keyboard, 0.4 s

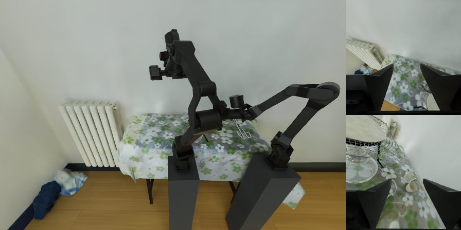R 240 404 709, -69 41 59, 34 -54 77, 70. L -31 153 664, -25 56 79, 95 0 30, 60. Camera 520, 0 49 87, 100 0 0

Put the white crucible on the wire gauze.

R> d10 f31 w38 k15 e14 j10
